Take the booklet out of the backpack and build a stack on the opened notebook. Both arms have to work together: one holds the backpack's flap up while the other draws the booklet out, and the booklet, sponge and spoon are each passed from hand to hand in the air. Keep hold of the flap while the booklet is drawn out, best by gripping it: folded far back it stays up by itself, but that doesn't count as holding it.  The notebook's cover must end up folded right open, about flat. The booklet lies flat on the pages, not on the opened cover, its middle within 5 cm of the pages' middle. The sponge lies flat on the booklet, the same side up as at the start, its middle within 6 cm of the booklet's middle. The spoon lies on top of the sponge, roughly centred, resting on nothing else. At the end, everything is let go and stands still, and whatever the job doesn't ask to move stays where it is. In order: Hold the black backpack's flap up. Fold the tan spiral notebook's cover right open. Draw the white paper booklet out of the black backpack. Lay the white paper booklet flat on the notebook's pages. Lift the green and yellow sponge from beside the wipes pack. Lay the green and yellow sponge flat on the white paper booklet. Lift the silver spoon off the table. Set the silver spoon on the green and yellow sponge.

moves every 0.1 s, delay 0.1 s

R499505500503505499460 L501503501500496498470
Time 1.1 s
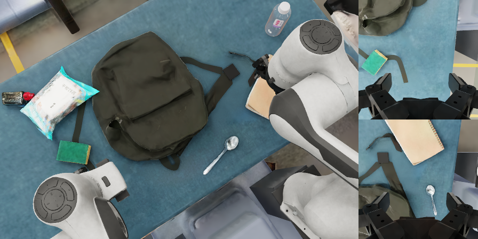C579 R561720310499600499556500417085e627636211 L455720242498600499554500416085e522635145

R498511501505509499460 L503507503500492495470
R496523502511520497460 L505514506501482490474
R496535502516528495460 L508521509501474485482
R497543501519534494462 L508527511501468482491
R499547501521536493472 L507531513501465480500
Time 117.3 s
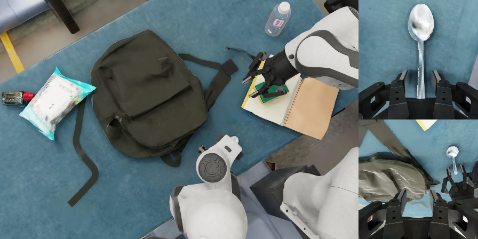C579 R553743318441576473541499409036e636633244 L533792269512598513573500432036e510637210

hold
hold
hold
L500500499500500500464
L499501499500500500464
L499501499500499500468
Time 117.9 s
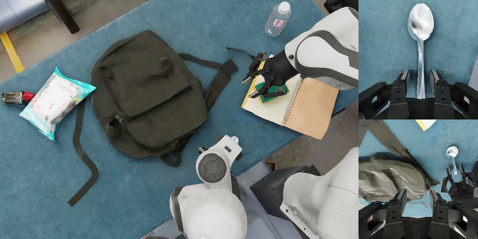C579 R553743318441576473541499409036e636633244 L534792269512598513573500432028e510637211

L499502499500499500476
L499501499500500500485
L500500499500500500490
L500491499500500500490
L500483499500500500490
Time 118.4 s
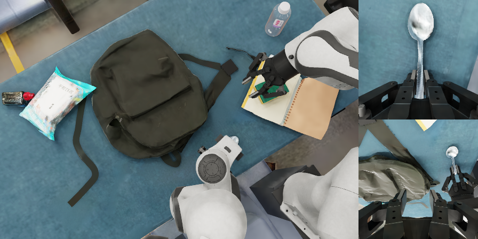C579 R553743318441576473541499409036e636633244 L533792269512598513573500432010e510637210

L500467504500502500490
L501453508499504500490
L502438522499510501490
L505428535499515501490
L505427549499518501490
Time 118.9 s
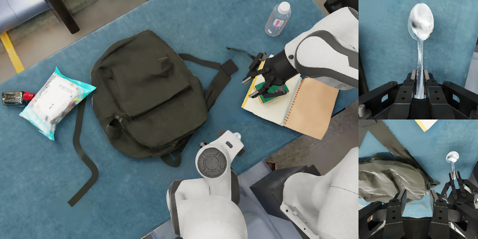C579 R553743318442577473541499409036e636633244 L534783274513598513568500427010e509633203

L503430558499519501490
L498444568499520501490
L493457575498519501490
L495472572497516501490
L500484567496514502490
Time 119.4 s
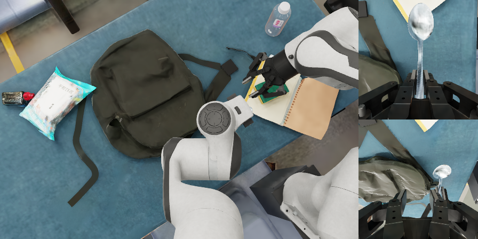C579 R553743318442577473541499409036e636633244 L535760296516598512550502414010e507631196

L506495549496509502490
L511501534496506502490
R497505499 L507503519496503502490
R494510497 L504501509497502502490
R489522495 L500498504497502502490
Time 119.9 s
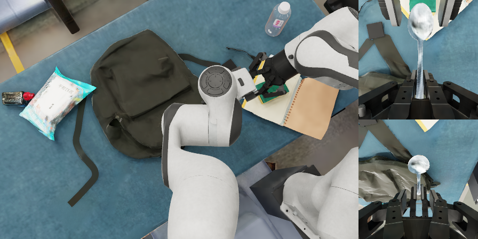C579 R553743318442577473542500409036e635633245 L538758311518598509543501409010e506635207

R484531492 L498496501498501503490
R483536490 L497495501498501503490
R485537489 L497495501498501503490
R490529492 L498495501
R494522494 L498497501
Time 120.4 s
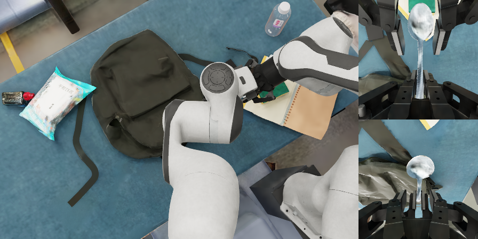C579 R547753316442577473542500409036e630632251 L538758312517598508540500409010e506636208

R497512497e485497506 L498499500
R498506498e491498502
R499503499
hold
hold
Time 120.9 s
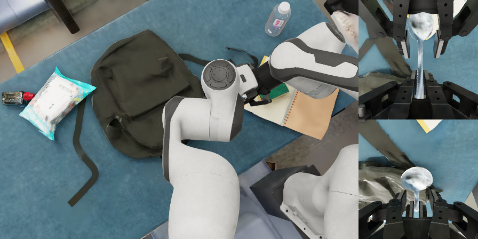C579 R547757316442577473542500409036e625631255 L538757312516599507541500409010e507636208

hold
hold
hold
hold
hold
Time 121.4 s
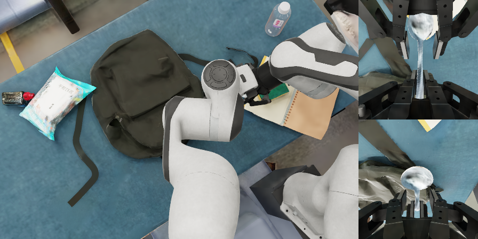C579 R546757316441576473541500409036e625631255 L538757312516599507541500409010e507636208

hold
hold
hold
hold
R501500499500500500464
R501500499500500500464
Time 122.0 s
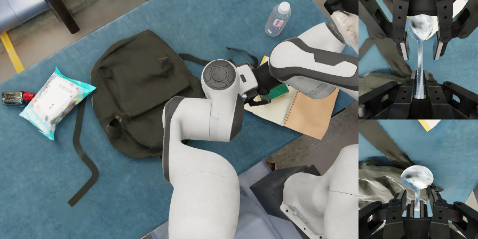C579 R546757316442577473542500409035e624630255 L538757312516599507541500409010e507636208

R501500499500500500467
R501500499500500500477
R500500499500500500487
R500499498500500500493
R500499498500500500493
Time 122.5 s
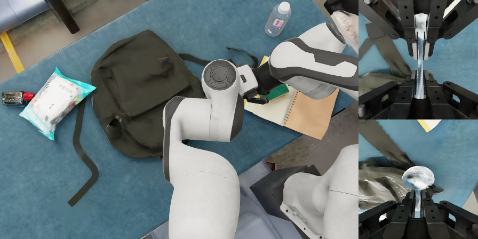C579 R546757316442577473541500409008e624630254 L538757312516599507541500409010e507636208

R500499499500500500493
hold
hold
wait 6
L500499500500500499540
L500499500500500499540
